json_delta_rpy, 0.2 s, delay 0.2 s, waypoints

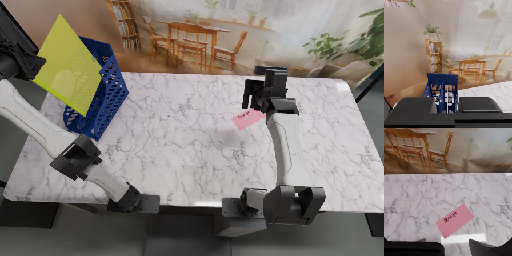R 341 -231 235, 76 -3 -65, -3 -100 0, 74. L 314 455 436, 95 -21 -23, -21 -98 1, 5. Camera -150 -1 894, 49 1 -87, 4 -100 1

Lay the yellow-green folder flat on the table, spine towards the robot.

{"right": {"position": {"x": -0.1, "y": 0.0, "z": -0.2}}, "left": {"position": {"x": 1.4, "y": 0.4, "z": -2.3}, "rotation": {"roll": -2.4, "pitch": -0.6, "yaw": -1.4}, "grip": 0.00}}
